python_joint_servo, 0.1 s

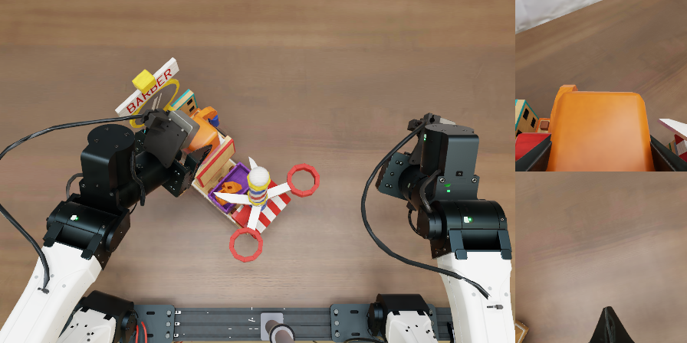R joints 0 56 54 -53 -1 18, 258 -245 200, 57 0 -82, -25 -95 -18, 0. L joints -17 57 41 -15 21 12, 295 96 218, 66 -57 -50, -65 -76 1, 52. Camera 32 -2 896, 29 -1 -96, 0 -100 1
right.servo_j([-0.001, 0.983, 0.941, -0.928, -0.014, 0.317])
right.gripper.move(0.000)
left.servo_j([-0.291, 1.000, 0.711, -0.270, 0.360, 0.201])
left.gripper.move(0.052)

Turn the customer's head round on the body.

left.servo_j([-0.291, 1.004, 0.710, -0.260, 0.366, 0.209])
left.gripper.move(0.066)
